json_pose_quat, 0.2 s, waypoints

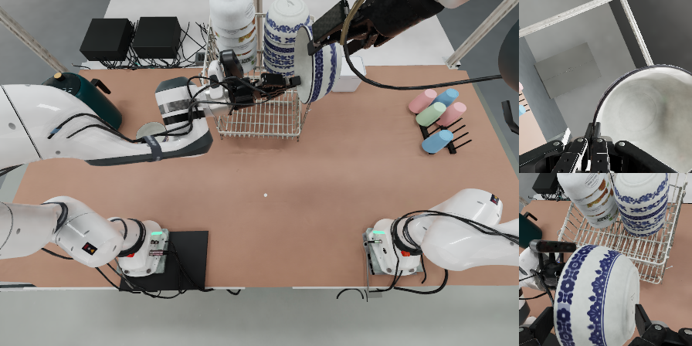R 303 -112 653, 37 41 -83, 31 -90 -30, 89. L 348 -72 533, 8 -98 19, -41 14 90, 4. Camera -55 18 936, 36 1 -93, -1 -100 -2
{"right": {"position": [0.303, -0.112, 0.653], "rotation": [0.188, -0.950, -0.120, -0.221], "gripper": 0.089}, "left": {"position": [0.348, -0.072, 0.533], "rotation": [0.748, 0.628, -0.104, 0.189], "gripper": 0.004}}

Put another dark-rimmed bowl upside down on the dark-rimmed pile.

{"right": {"position": [0.303, -0.111, 0.654], "rotation": [0.187, -0.950, -0.116, -0.222], "gripper": 0.048}, "left": {"position": [0.349, -0.072, 0.533], "rotation": [0.747, 0.629, -0.103, 0.189], "gripper": 0.000}}
